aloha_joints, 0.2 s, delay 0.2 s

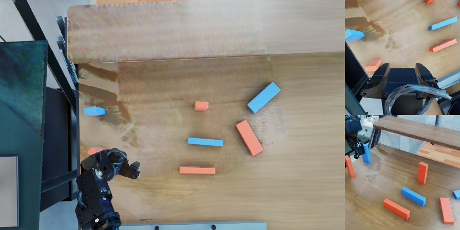R joints 29 6 15 -9 67 56, 287 132 161, 9 -14 -99, -40 -91 9, 56. Camera 352 1 845, 5 4 -100, 0 -100 -4
[0.501, 0.113, 0.262, -0.156, 1.169, 0.972, 1.00]

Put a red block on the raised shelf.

[0.513, 0.307, 0.032, 0.048, 1.263, 0.875, 1.00]
